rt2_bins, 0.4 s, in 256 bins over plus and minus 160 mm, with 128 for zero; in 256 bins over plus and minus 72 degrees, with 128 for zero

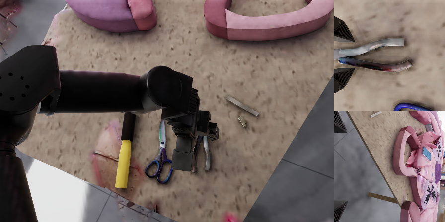R 267 -448 316, 75 29 -59, 36 -93 0, 103. L 382 87 16, 4 -9 -100, 10 99 -8, 45. Camera 149 0 858, 34 22 -92, 7 -98 -21

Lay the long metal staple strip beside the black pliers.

0 128 128 128 128 128 128 0 129 126 146 128 128 129 140
